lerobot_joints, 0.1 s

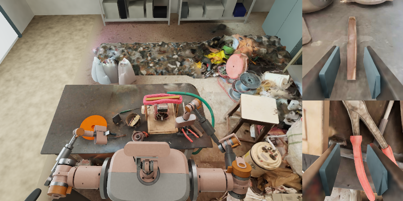R joints 144 -75 -129 -80 44 115 24, 455 -231 68, 1 1 -100, 25 -97 0, 30. L joints -84 -59 102 -107 -77 67 68, 401 305 22, 17 -78 -60, -98 -21 -1, 27. Camera -164 -36 1345, 57 4 -82, 2 -100 -3
{"right_j1.pos": 143.8, "right_j2.pos": -75.5, "right_j3.pos": -129.4, "right_j4.pos": -80.5, "right_j5.pos": 43.8, "right_j6.pos": 115.0, "right_j7.pos": 24.4, "right_grip.pos": 38, "left_j1.pos": -83.8, "left_j2.pos": -58.6, "left_j3.pos": 102.1, "left_j4.pos": -107.3, "left_j5.pos": -76.5, "left_j6.pos": 67.0, "left_j7.pos": 68.2, "left_grip.pos": 35}

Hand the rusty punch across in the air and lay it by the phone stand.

{"right_j1.pos": 143.8, "right_j2.pos": -75.5, "right_j3.pos": -129.4, "right_j4.pos": -80.5, "right_j5.pos": 43.8, "right_j6.pos": 115.0, "right_j7.pos": 24.4, "right_grip.pos": 39, "left_j1.pos": -83.8, "left_j2.pos": -58.6, "left_j3.pos": 102.1, "left_j4.pos": -107.3, "left_j5.pos": -76.5, "left_j6.pos": 67.0, "left_j7.pos": 68.2, "left_grip.pos": 35}
